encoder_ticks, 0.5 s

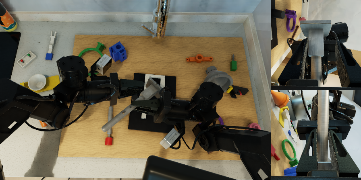R joints 38 131 -82 -58 66 -97, 354 105 164, -20 97 15, 18 -11 98, 16. L joints -15 101 -43 -60 -51 -73, 398 107 164, 38 -91 -16, 14 -11 98, 36. Camera 194 62 706, 34 10 -93, 27 -96 0
2480,3534,1118,1385,2801,939,16,1881,3201,1564,1367,1468,1219,36

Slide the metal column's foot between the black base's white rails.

2478,3535,1115,1384,2800,940,0,1851,3225,1550,1359,1487,1212,37
